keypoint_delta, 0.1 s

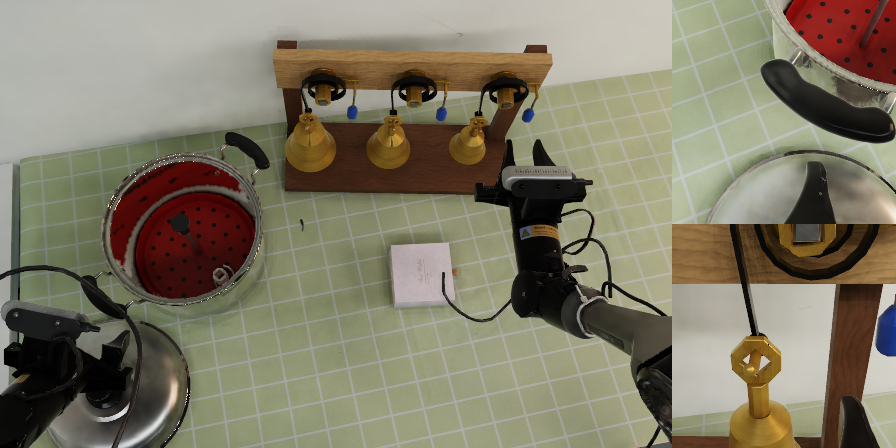R 261 827 406, 1 18 98, 100 -2 -1, 32. L -293 807 144, 13 77 62, 98 0 -21, 58. Camera 987, 0 94 34, 100 0 0

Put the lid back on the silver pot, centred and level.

R500500500495500500504500500 L490518470499505496489506492
